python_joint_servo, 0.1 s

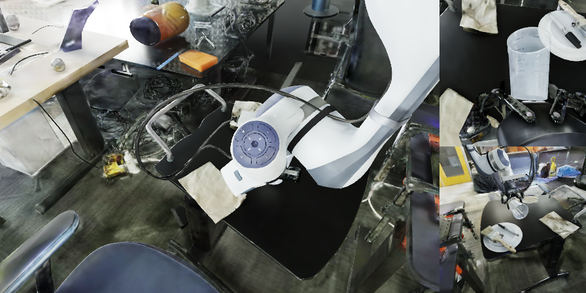R joints 36 45 -11 -114 -38 137 -36, 502 119 25, 4 -59 -80, -100 -10 2, 88. Camera 406 595 566, 33 -65 -69, -90 -44 -2
arm.servo_j([0.629, 0.785, -0.194, -1.995, -0.670, 2.383, -0.632])
arm.gripper.move(0.088)

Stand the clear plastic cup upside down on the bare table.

arm.servo_j([0.641, 0.781, -0.206, -1.996, -0.689, 2.371, -0.600])
